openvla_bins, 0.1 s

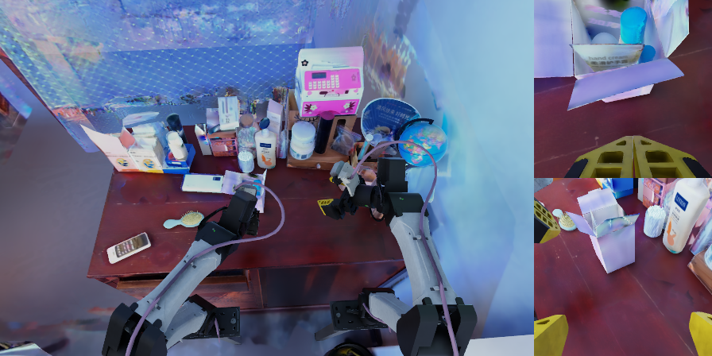R 169 37 834, -74 -8 66, 49 -74 45, 80. L -62 103 900, 14 -17 98, 98 16 -11, 0. Camera 974, -1 -51 -86

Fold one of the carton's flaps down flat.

128 128 128 128 128 128 216 129 121 131 128 128 128 0
